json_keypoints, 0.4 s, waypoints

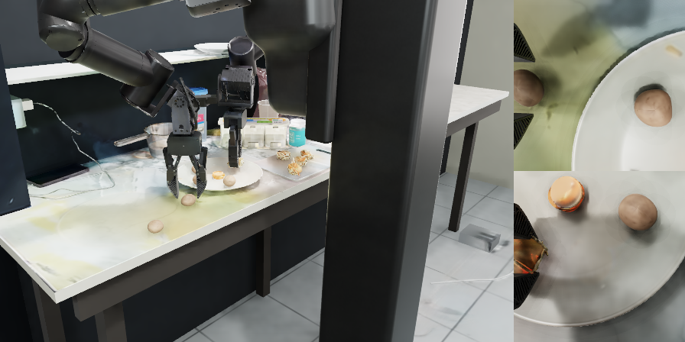R 294 -93 35, 1 0 -100, 57 -82 0, 29. L 212 154 34, -1 0 -100, -71 -70 1, 48. Camera -658 817 517, 64 -68 -36, -73 -69 1
{"right": {"points": [292.8, -93.2, 154.6, 279.8, -72.7, 34.6, 307.6, -113.1, 34.7]}, "left": {"points": [212.7, 154.5, 153.8, 187.8, 130.3, 34.0, 236.3, 178.2, 33.6]}}

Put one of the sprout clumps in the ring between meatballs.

{"right": {"points": [291.3, -93.7, 145.1, 280.0, -77.0, 25.0, 303.5, -111.1, 25.1]}, "left": {"points": [212.0, 154.2, 147.3, 186.8, 130.3, 27.4, 235.6, 178.4, 27.2]}}
